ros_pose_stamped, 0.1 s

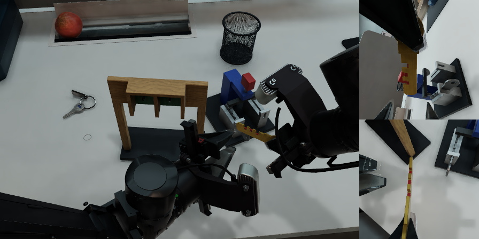R 242 -143 164, 41 39 -82, 59 -80 -9, 3. L 258 -74 151, 67 -73 -15, -36 -13 -92, 31. Camera -34 28 611, 60 -5 -80, -8 -100 0
right_pose: {position: {x: 0.2420, y: -0.1426, z: 0.1641}, orientation: {x: -0.910, y: -0.287, z: -0.269, w: 0.131}}
right_gripper: {position: 0.0031}
left_pose: {position: {x: 0.2582, y: -0.0740, z: 0.1509}, orientation: {x: -0.397, y: 0.646, z: -0.640, w: 0.123}}
left_gripper: {position: 0.0312}

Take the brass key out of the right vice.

right_pose: {position: {x: 0.2418, y: -0.1429, z: 0.1644}, orientation: {x: -0.911, y: -0.285, z: -0.269, w: 0.133}}
right_gripper: {position: 0.0000}
left_pose: {position: {x: 0.2583, y: -0.0741, z: 0.1511}, orientation: {x: -0.397, y: 0.646, z: -0.640, w: 0.123}}
left_gripper: {position: 0.0324}
